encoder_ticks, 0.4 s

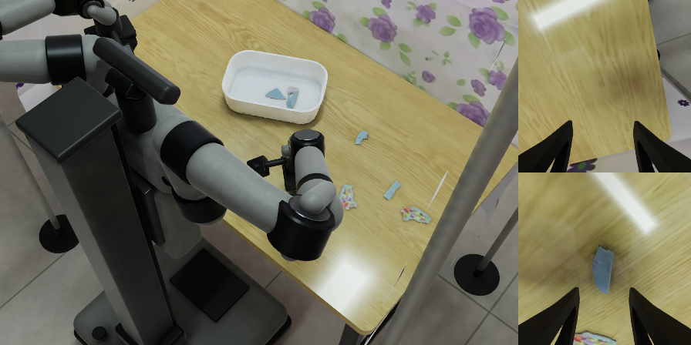R joints -96 87 -110 -137 -22 -4 -60, 265 -192 42, 2 0 -100, 67 75 1, 41. L joints -89 135 -87 -146 -8 -18 -78, 198 310 146, 0 0 -100, -94 34 0, 50. Torso joints 469. Base. Camera -359 -639 1260, 41 37 -84, 67 -74 0
959,3041,794,487,1794,2003,1361,41,1035,3584,1054,387,1952,1843,1162,50,469,0,0,2048

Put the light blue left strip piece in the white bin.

997,3003,775,505,1763,2038,1400,40,1035,3584,1054,387,1952,1843,1162,50,469,0,0,2048
